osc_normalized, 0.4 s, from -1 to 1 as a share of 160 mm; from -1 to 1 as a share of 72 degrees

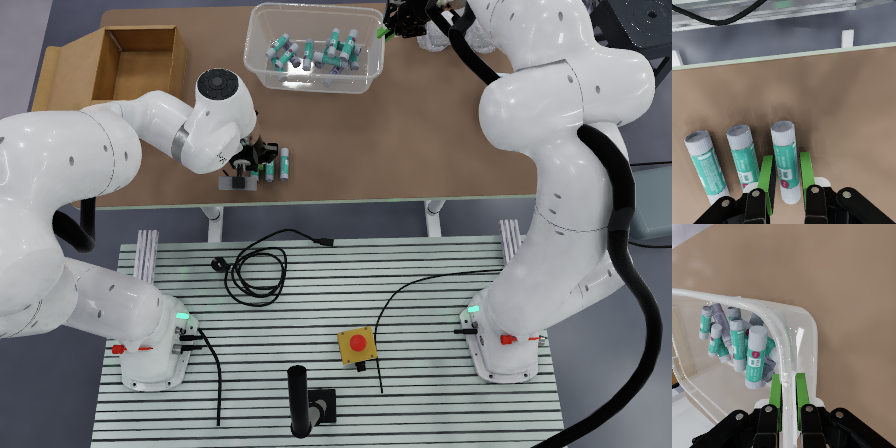R 664 -160 97, 6 64 -77, -7 -77 -64, 15. L 352 166 19, 8 0 -100, -1 100 0, 26. Camera -163 -17 1006, 34 -1 -94, -3 -100 0

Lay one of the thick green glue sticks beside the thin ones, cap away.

[0.000, 0.000, 0.000, 0.000, 0.000, 0.000, 1.00, 0.199, -0.149, 0.306, -0.041, -0.004, 0.240, 0.34]
